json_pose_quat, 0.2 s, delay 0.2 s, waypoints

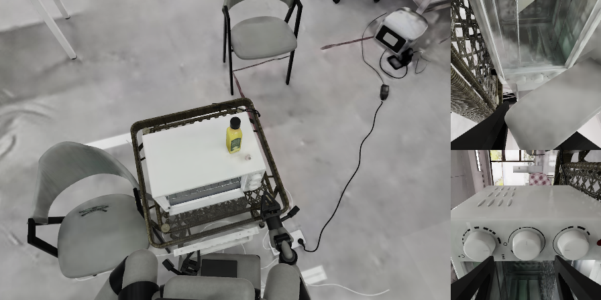R 374 -171 182, 94 33 1, 1 0 -100, 55. L 161 84 106, 96 -25 11, -12 -3 99, 27. Camera 61 -28 1296, 41 2 -91, 7 -100 0
{"right": {"position": [0.374, -0.171, 0.182], "rotation": [0.580, -0.573, 0.408, -0.411], "gripper": 0.055}, "left": {"position": [0.161, 0.084, 0.106], "rotation": [0.575, 0.539, 0.393, 0.473], "gripper": 0.027}}

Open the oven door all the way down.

{"right": {"position": [0.374, -0.170, 0.181], "rotation": [0.580, -0.572, 0.409, -0.412], "gripper": 0.056}, "left": {"position": [0.150, 0.082, 0.048], "rotation": [0.573, 0.531, 0.377, 0.497], "gripper": 0.026}}
